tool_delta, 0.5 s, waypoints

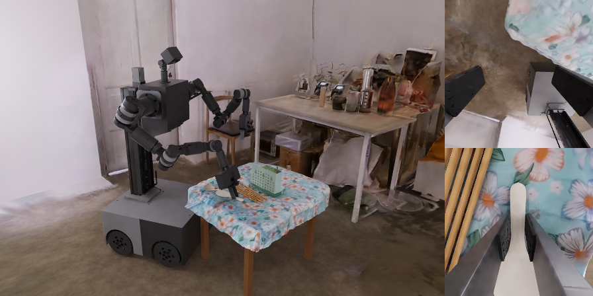R 68 884 1650, 32 93 -17, -55 4 -83, 17. L 150 724 2235, -5 100 0, -30 -2 -95, 86. Camera 916, 0 34 94, 100 0 0

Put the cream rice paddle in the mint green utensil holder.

R493474496496500511495
